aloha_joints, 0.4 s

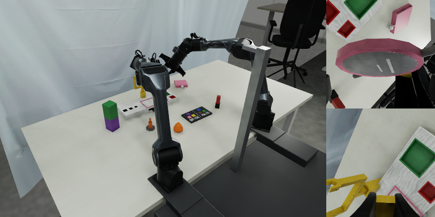R joints 1 114 -97 -12 46 94, 477 -64 188, 57 13 -81, -69 -45 -56, 16. L joints -22 117 -95 -56 52 -41, 446 -8 187, 25 -75 -61, 67 -32 67, 95. Camera -481 634 722, 69 -48 -54, -58 -82 0
[-0.383, 2.046, -1.657, -0.971, 0.908, -0.709, 0.95, 0.021, 1.990, -1.700, -0.202, 0.801, 1.643, 0.16]

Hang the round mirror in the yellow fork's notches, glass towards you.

[-0.170, 1.963, -1.640, -0.934, 1.006, -0.735, 0.96, 0.108, 2.084, -1.921, -0.541, 0.846, 1.514, 0.00]
